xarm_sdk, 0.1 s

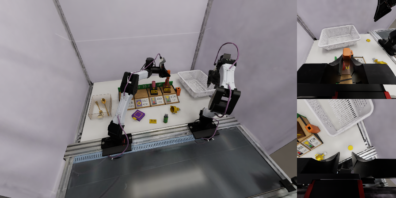R 179 -415 228, 50 -26 -82, -46 -89 0, 44. L 420 -169 213, -17 -98 -6, -98 17 -1, 20. Camera -432 176 756, 72 -14 -68, -19 -98 0
right.set_servo_cartesian([179.5, -415.5, 227.9, -179.9, -34.5, -27.7])
right.set_gripper_position(417)
left.set_servo_cartesian([420.0, -169.5, 212.7, -168.5, -86.7, -111.5])
left.set_gripper_position(190)

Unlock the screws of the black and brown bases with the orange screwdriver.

right.set_servo_cartesian([179.5, -415.3, 228.0, -179.7, -34.5, -27.7])
right.set_gripper_position(421)
left.set_servo_cartesian([418.7, -170.7, 210.8, -172.5, -86.6, -107.8])
left.set_gripper_position(0)
